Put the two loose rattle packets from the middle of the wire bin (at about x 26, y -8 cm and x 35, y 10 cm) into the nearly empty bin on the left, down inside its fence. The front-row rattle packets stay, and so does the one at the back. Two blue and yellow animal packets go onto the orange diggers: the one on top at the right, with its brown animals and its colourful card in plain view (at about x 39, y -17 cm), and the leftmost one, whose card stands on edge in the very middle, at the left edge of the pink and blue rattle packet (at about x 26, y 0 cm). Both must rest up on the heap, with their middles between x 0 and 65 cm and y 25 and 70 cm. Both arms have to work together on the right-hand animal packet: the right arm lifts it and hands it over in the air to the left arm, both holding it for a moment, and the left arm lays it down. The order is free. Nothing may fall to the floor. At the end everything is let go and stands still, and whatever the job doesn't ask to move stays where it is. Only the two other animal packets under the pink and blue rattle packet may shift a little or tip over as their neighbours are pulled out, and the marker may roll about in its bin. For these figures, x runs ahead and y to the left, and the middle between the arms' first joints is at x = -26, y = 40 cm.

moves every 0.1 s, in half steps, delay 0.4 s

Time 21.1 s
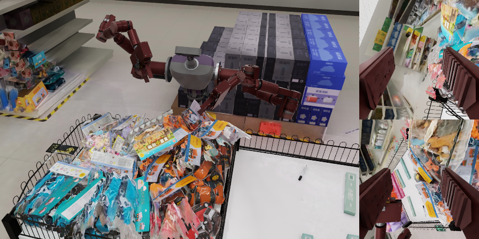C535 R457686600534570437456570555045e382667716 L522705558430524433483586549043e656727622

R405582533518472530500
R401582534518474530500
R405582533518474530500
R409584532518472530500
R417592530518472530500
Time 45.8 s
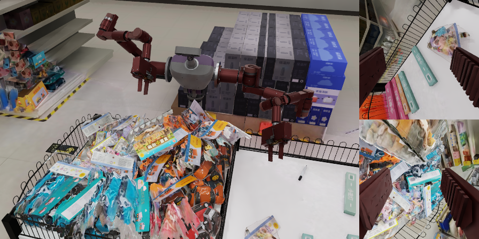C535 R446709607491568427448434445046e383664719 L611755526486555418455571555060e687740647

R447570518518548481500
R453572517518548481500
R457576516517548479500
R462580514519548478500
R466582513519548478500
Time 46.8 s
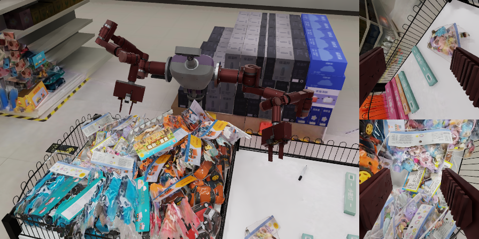C535 R419747617475594475403476507046e382672707 L611755526486555418455571555060e687740647

R486592510517548479500
R487584507516544481500
R489576507516540481500
R491554506511528487500
R495532505506516492500
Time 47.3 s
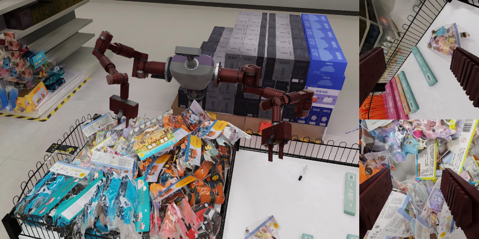C535 R415768619487599498411489543046e378683697 L611755526486555418455571555060e687740647

R498514501503508497500
R498504501
hold
hold
hold
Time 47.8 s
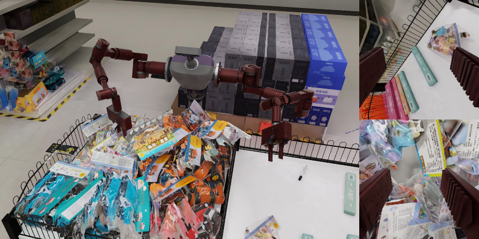C535 R412785621502599512428494569046e373694693 L611755526486555418455571555060e687740647

R494508502495500495500
R489516505491500490500
R474534513485500481494
R463550518476502473494
R453560525471504466491
R451564525468504463492
R462556520475504469494
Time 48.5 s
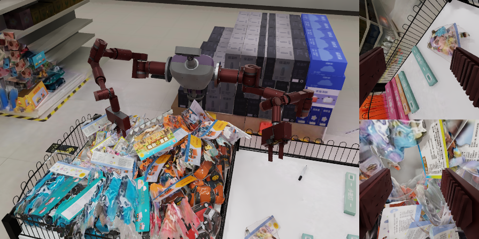C535 R412787621507599508428499570046e369696696 L611755526486555418455571555060e687740647

R475546515482504478500
R495542503491502488500
R506542498
R513540495
R517538494
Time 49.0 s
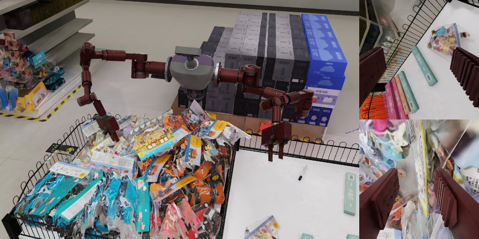C535 R401803627534593484434536566032e346711723 L611755526486555418455571555060e687740647

R515532494
R511526495
R505514497500500500469
R502504499500500500469
R500500500500500500491
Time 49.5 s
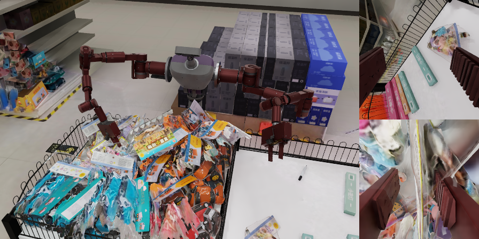C535 R403813626539589479437543564031e345717723 L611755526486555418455571555060e687740647

hold
hold
hold
hold
hold
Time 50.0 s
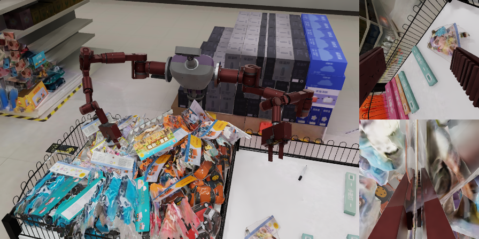C535 R404816625539589479437543564002e345718722 L611755526486555418455571555060e687740647

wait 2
R508490500497500497499
R516478500494500493499
R525464502491502490499
R531452500488504487499
R527448499491502490499
R520448499494500493499
R517444495
R514444496
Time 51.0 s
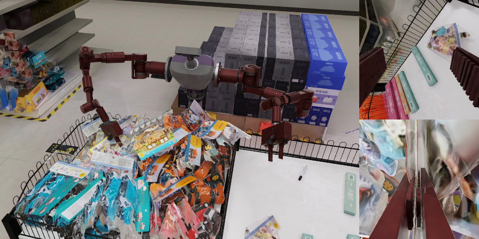C535 R408811626544586475440549563001e344718725 L611755526486555418455571555060e687740647

R512444497
R512442497
R510434497
R509426496
R507416496
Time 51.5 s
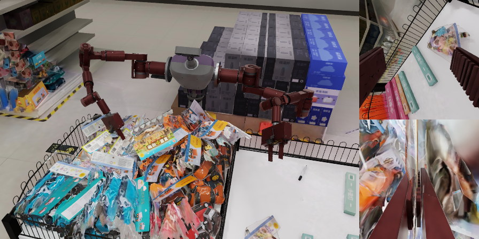C535 R413798625547583471443554561001e343715729 L611755526486555418455571555060e687740647

R503406497
R503406495
R503408495
R503434497
R504458499
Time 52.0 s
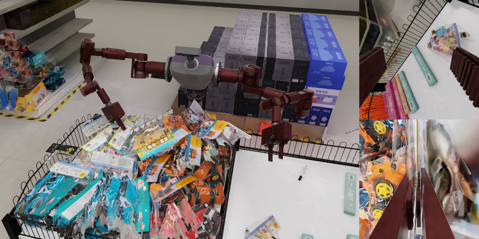C535 R415777625548583471442554561001e345708730 L611755526486555418455571555060e687740647

R502480499
R500496500
hold
hold
R504486499
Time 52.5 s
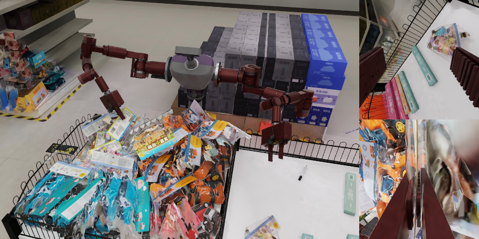C535 R416760624548583471442554561001e347703730 L611755526486555418455571555060e687740647

R508472498501500498499
R517440495503498495499
R528414495505496495499
R535398493505494495499
R537388492506494492499
R553392488506494490499
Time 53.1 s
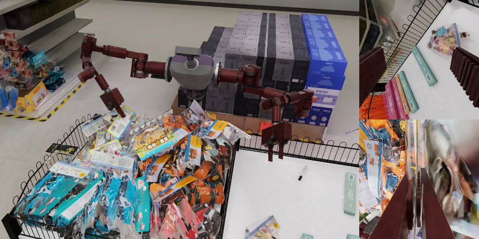C535 R417757623548583471443554561001e348702729 L611755526486555418455571555060e687740647

R566402485506492492499
R589424477508492492499
R602442469508492490499
R611466467506492492499
R616484463506494492499
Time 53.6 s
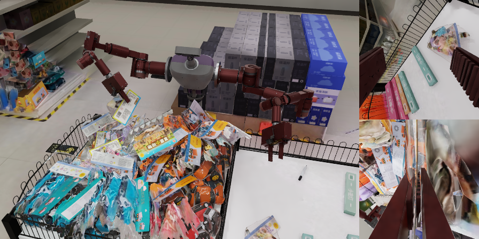C535 R428727620556580479444555562001e357692718 L611755526486555418455571555060e687740647

R618494463506494492499
R616498463506494492499
R618498463506494492499e577516422
R619496465508494492499e584520424
R605510466506494492499
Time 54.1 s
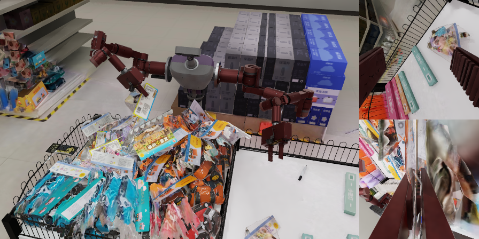C535 R453715613563577487444556562001e372687701 L611755526486555418455571555060e687740647

R593526469507492494499
R553558472503496497499
R521586476
R504576482
R496560486
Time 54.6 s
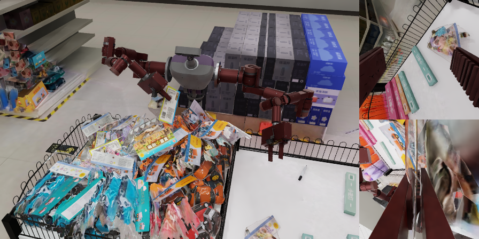C535 R486716602569572495445556562001e392691681 L611755526486555418455571555060e687740647

R498544492
R498534494
R498528494
R498524494
R499514498
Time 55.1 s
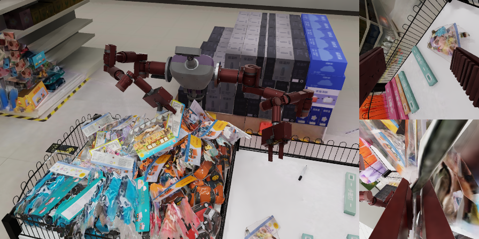C535 R490733597570572497445556562001e394698676 L611755526486555418455571555060e687740647

R500504500
hold
hold
R500500500500500500538
R500500500500500500538
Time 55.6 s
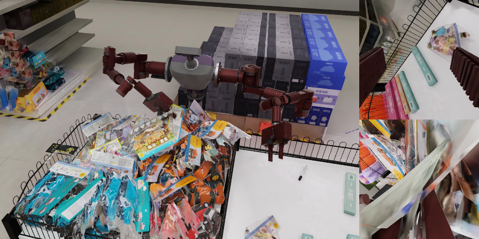C535 R491739596570571497445557562001e393701675 L611755526486555418455571555060e687740647

R498502501500500500519
hold
hold
hold
R490488501
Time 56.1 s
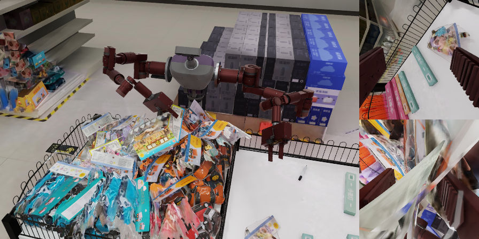C535 R490739596570571497445556562038e393701675 L611755526486555418455571555060e687740647

R477476500
R461460502
R448446505
R445434512500500500505
R445430521500500500505
R461448518
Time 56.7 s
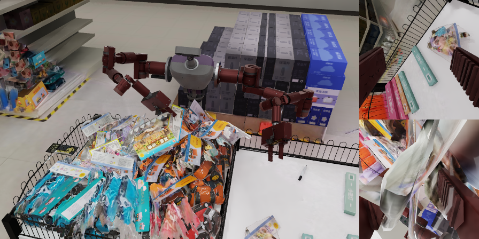C535 R488737596570572497445556562038e393701676 L611755526486555418455571555060e687740647

R474466513
R487482505
R498496501
hold
hold
